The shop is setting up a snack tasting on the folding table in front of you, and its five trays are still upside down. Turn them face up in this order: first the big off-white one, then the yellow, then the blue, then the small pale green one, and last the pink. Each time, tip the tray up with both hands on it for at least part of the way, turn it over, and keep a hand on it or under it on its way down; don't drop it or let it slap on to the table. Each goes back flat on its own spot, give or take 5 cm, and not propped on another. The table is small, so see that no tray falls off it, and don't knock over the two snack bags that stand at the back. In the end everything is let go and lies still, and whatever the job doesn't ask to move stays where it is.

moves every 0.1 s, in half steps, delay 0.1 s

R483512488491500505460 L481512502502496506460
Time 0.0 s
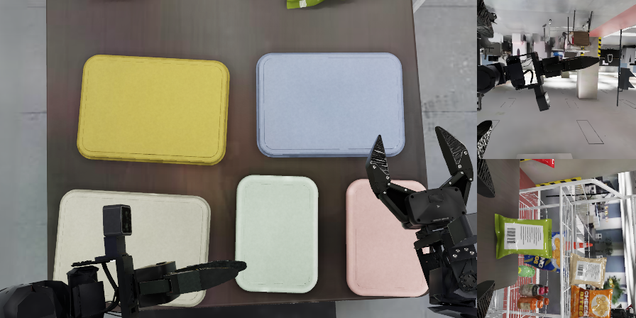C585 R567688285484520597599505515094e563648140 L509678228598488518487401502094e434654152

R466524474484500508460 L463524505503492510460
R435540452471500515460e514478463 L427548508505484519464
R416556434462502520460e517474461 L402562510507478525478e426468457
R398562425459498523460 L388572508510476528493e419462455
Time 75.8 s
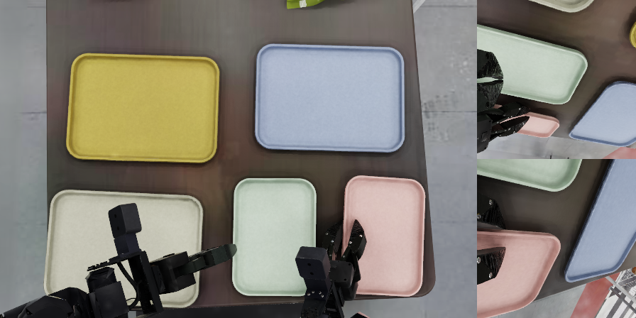C585 R559749242538561569586449497021e583650156 L500726231571567522564426520002e390633184

R492502496498500501513 L500500500502500499531
R490498498498500501511 L499500498500500500524
R492496499498498501505 L499500498500500500510
R487484500499498508500
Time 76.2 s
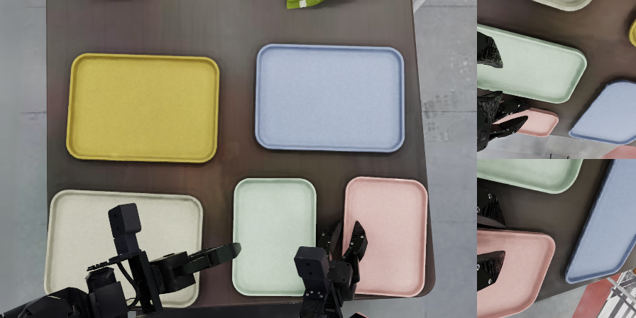C585 R558749242538562569587450498032e583649155 L500726231571567522564425520031e390633184

R487472500500500513500
R494456502502500522500
R497448503501500530500
R527422504502500519500
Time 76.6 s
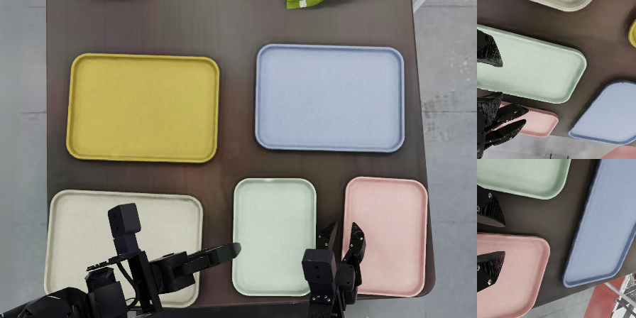C585 R556743241529567568592462498032e589646153 L500726231571567522564426519033e390633184

R542404504502500506500
R539418504
R527438504
R514468501e514484489
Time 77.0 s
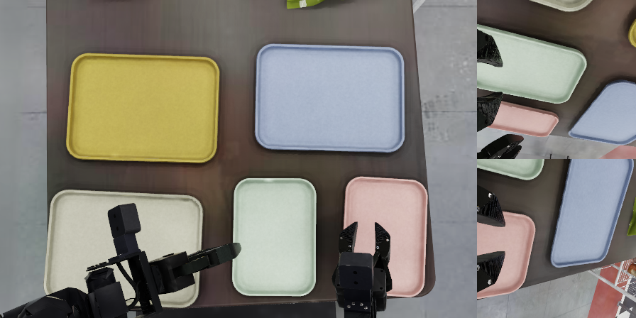C585 R563728242526568569594467498032e601637150 L500726231571567522564425519033e390633184

R504488502e500496490
hold
hold
hold
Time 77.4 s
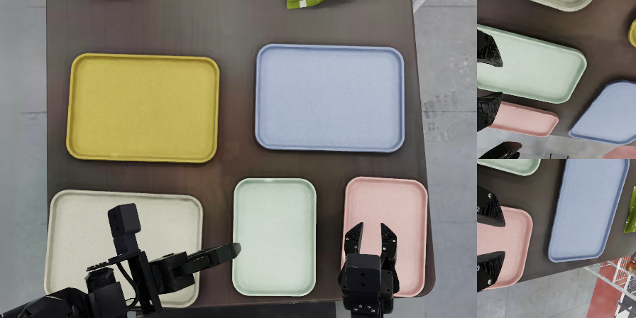C585 R564726242526568569594467498032e603636149 L500726231571567522564425519033e390633184

hold
hold
hold
hold
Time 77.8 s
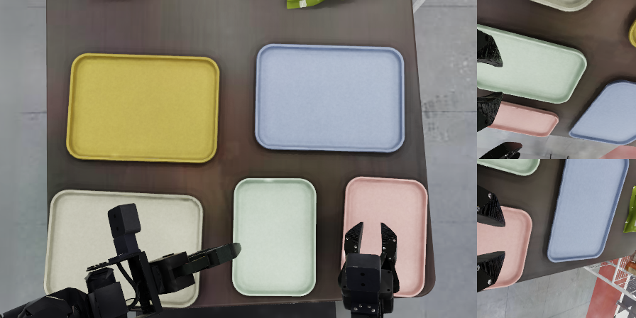C585 R564725242526568569594467498032e603636149 L500726231571567522564425519033e390633184

hold
hold
hold
hold
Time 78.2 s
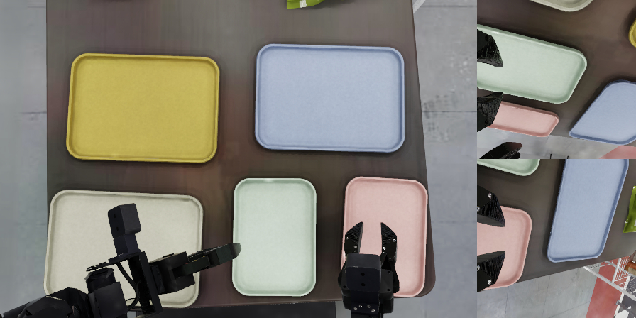C585 R564725242526568569594467498032e603636149 L500726231571567522564425519033e390633184

hold
hold
hold
hold
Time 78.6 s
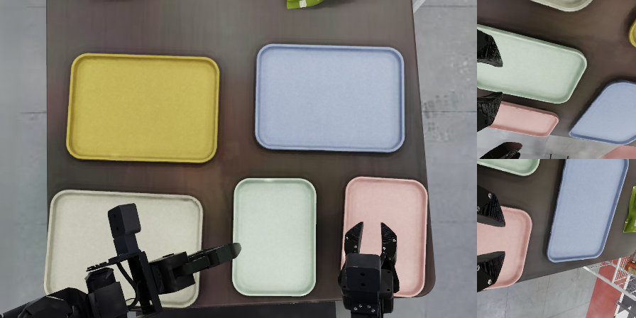C585 R564725242526568569594467498032e603636149 L500726231571567522564425519033e390633184

done
